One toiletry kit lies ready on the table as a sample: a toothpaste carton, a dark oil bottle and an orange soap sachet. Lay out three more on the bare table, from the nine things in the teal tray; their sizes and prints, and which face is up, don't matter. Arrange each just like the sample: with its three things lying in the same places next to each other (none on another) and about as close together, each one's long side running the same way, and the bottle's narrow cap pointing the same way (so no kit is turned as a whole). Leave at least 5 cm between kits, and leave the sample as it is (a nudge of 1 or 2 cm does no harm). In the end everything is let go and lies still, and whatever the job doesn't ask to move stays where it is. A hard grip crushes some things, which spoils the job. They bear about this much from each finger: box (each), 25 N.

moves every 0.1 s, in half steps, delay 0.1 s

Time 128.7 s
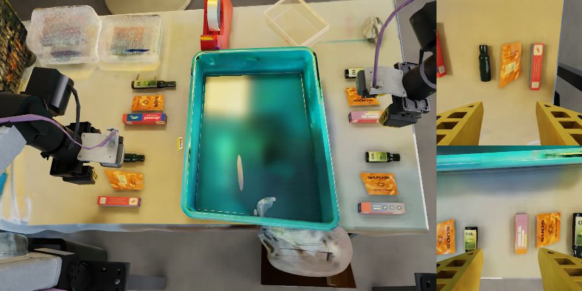C569 R562685332465594503502498600050 L417683309517598498496499400048

R521476471494506477500
R519492482493506486500
R514496488494506487500
R510496490496504491500
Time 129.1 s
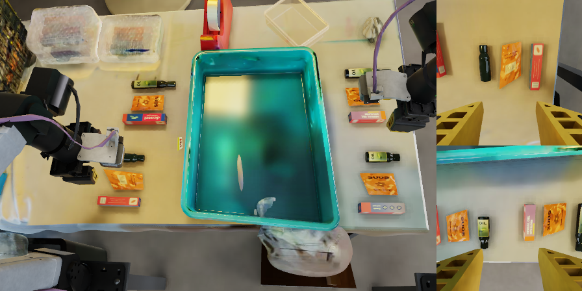C569 R563683329471596502503499600050 L417683309517598498496499400048

R508494494497504492500
R505494497498502494500
R502494499
hold
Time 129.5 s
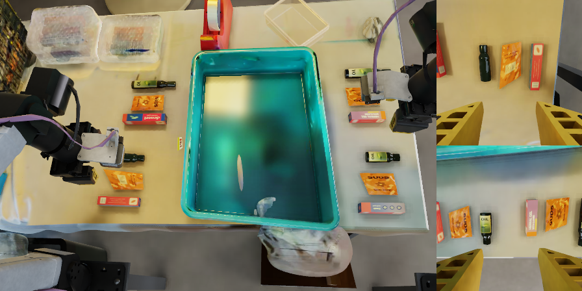C569 R564682329474597502505499600050 L417683309517598498496499400048

hold
hold
hold
hold
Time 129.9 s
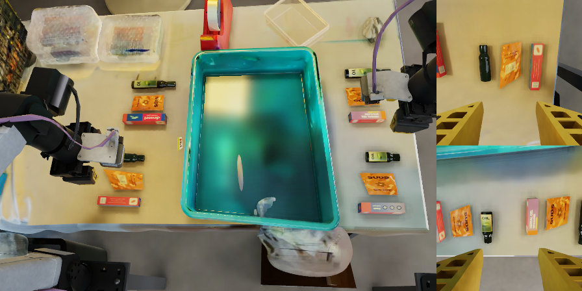C569 R564682328475597501505500600050 L417683309517598498496499400048

hold
hold
hold
hold
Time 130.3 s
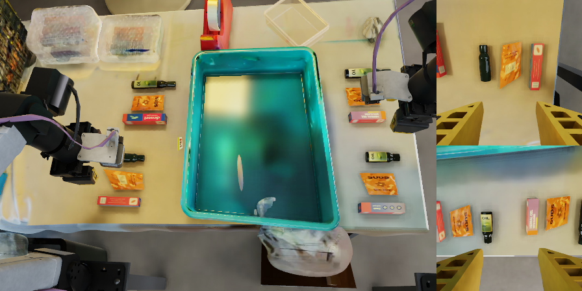C569 R564682328475597501505500600050 L417683309517598498496499400048

hold
hold
hold
hold
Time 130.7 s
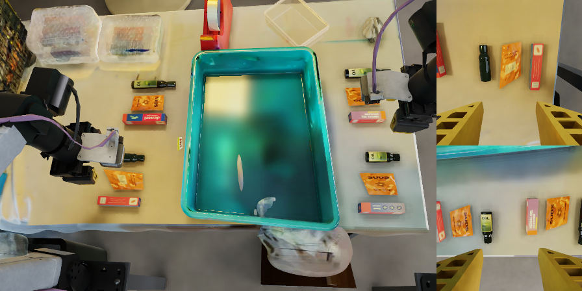C569 R564682328475597501505500600050 L417683309517598498496499400048

hold
hold
hold
hold
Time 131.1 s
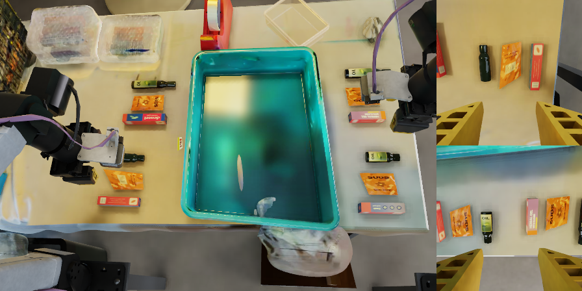C569 R564682328475597501505500600050 L417683309517598498496499400048

done
